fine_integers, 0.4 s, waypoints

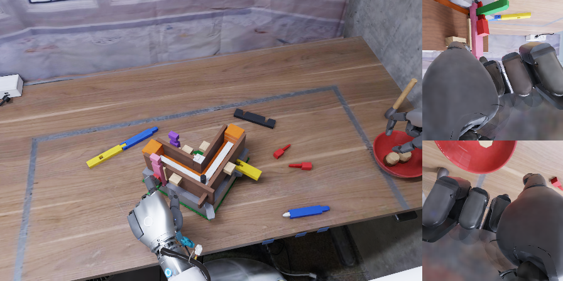R 429 -492 152, 9 26 -96, -98 20 -4, 38, tips -33 -134 248, -32 -182 251, -8 -135 151, 11 -139 143, 32 -146 135. L 421 120 158, 77 -18 -61, 54 70 47, 26, tips -21 150 239, -20 183 240, 0 141 147, 18 144 139, 35 150 128. Camera 48 86 883, 55 -12 -83, -21 -98 0
42898,-49154,15247,-18433,22357,2052,3767,-3344,-13396,24850,-3184,-18215,25069,-823,-13477,15137,1100,-13850,14286,3230,-14599,13517,42064,12030,15833,9377,20291,2224,2557,-2120,14976,23938,-2040,18257,23968,20,14122,14654,1793,14447,13859,3537,15005,12833

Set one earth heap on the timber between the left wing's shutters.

42970,-55682,12540,-19314,23212,1447,4045,-3323,-13445,24840,-3170,-18169,25061,-827,-13485,15126,1100,-13851,14286,3230,-14599,13517,42067,12031,15843,9375,20284,2229,2454,-2123,14969,23941,-2047,18283,23976,20,14123,14654,1789,14455,13850,3536,15005,12833
